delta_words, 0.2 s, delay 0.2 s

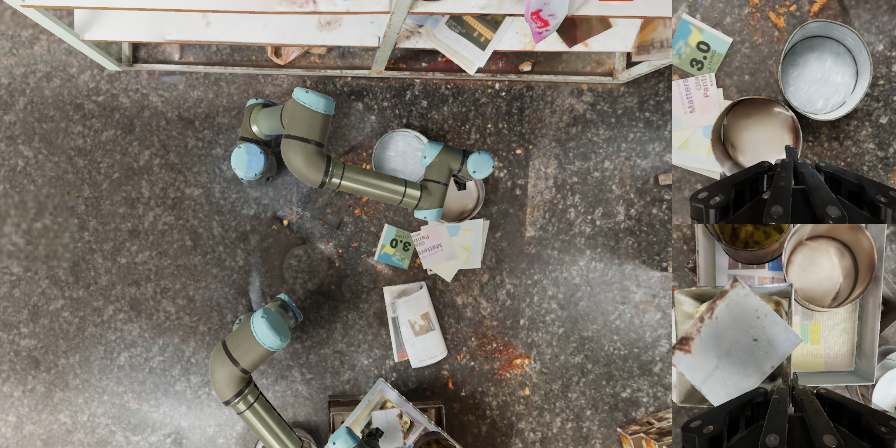R 138 1701 -720, -1 100 0, -65 0 -76, 4. L 440 1792 122, 0 100 0, -15 0 99, 0. Camera 1995, 3 100 -3, 100 -3 0

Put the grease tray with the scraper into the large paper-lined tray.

R down 11 near 1 tipaway 0 close 4 L right 0 tipaway 0
